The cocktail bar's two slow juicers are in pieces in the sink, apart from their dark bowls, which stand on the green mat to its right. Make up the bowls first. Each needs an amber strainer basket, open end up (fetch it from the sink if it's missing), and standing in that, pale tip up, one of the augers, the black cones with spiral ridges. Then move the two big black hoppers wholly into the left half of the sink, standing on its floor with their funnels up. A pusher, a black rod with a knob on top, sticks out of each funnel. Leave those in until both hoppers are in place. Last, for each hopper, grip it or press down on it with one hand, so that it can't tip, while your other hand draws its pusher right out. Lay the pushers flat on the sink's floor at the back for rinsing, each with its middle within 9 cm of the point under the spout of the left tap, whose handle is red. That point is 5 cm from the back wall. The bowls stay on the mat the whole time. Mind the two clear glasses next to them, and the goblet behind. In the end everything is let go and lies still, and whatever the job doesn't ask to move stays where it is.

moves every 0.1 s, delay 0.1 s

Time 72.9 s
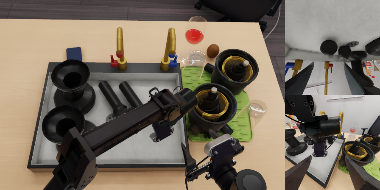C560 R539669315456521587589500545087 L502691349469578554414501450081

L460455495
L464460495
L471464494
L480475494
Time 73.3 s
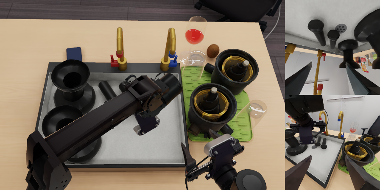C560 R539669315456521587589500545087 L489674347469578554415503448086

L485482495
L492491497
L496497498
hold
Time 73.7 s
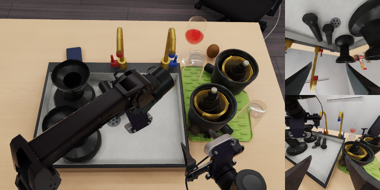C560 R539669315456521587589500545087 L484668346469578554414501448086

hold
hold
hold
hold
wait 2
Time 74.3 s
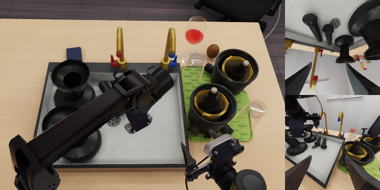C560 R539669315456521587589500545087 L484668345469579554414502448086

hold
hold
hold
hold
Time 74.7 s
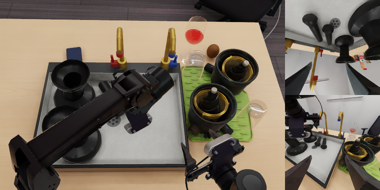C560 R539669315456521587589500545087 L484668345469579553414502448086

hold
hold
hold
hold
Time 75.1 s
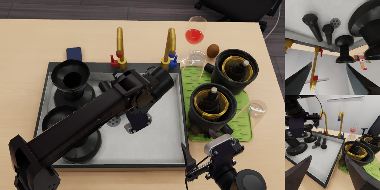C560 R539669315456521587589500545087 L484668345469579554414502448086

done
